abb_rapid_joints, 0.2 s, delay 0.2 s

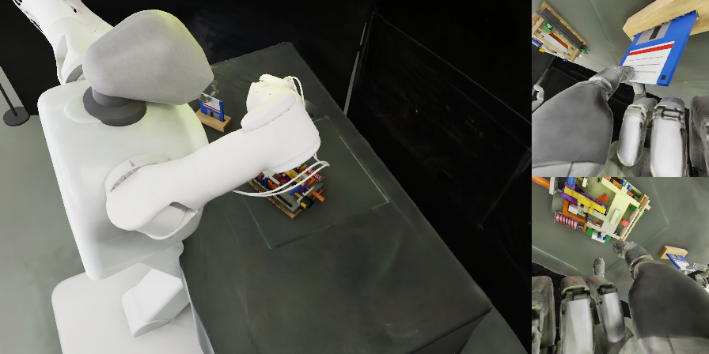R joints 132 -15 -43 105 -41 5 -39, 427 5 212, -7 -8 -99, -100 -5 8, 24, tips -48 -79 197, -45 -110 197, -27 -77 97, -8 -80 92, 11 -86 81. L joints 66 -98 -17 125 -82 -33 -26, 334 331 109, 33 -35 -87, 77 63 4, 4, tips -42 87 190, -44 98 189, -27 78 98, -5 79 94, 13 85 84. Camera -59 -776 1223, 29 53 -80, 89 -46 1
T_ROB_R: MoveAbsJ [131.7,-14.6,-42.6,105.4,-41.0,4.8,-39.5], vmax, fine, tool0;
T_ROB_R: g_MoveTo 24.5;
T_ROB_R: Set_thumb [-48.4,-78.9,197.5];
T_ROB_R: Set_index [-45.0,-110.1,196.8];
T_ROB_R: Set_middle [-27.2,-76.9,96.7];
T_ROB_R: Set_ring [-7.6,-79.5,91.6];
T_ROB_R: Set_little [11.3,-86.4,81.4];
T_ROB_L: MoveAbsJ [66.1,-98.3,-17.1,125.4,-81.8,-33.5,-25.6], vmax, fine, tool0;
T_ROB_L: g_MoveTo 3.9;
T_ROB_L: Set_thumb [-41.6,86.6,189.8];
T_ROB_L: Set_index [-43.6,98.3,188.8];
T_ROB_L: Set_middle [-26.6,77.8,98.5];
T_ROB_L: Set_ring [-5.4,79.4,93.7];
T_ROB_L: Set_little [12.5,85.4,84.2];

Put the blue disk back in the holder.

T_ROB_R: g_MoveTo 27.2;
T_ROB_R: Set_thumb [-48.0,-79.8,197.1];
T_ROB_R: Set_index [-44.8,-109.7,196.7];
T_ROB_R: Set_ring [-7.5,-79.5,91.7];
T_ROB_L: MoveAbsJ [65.7,-97.3,-17.7,124.6,-82.1,-34.5,-25.5], vmax, fine, tool0;
T_ROB_L: g_MoveTo 0.0;
T_ROB_L: Set_thumb [-41.8,86.3,190.0];
T_ROB_L: Set_index [-43.7,98.4,188.9];
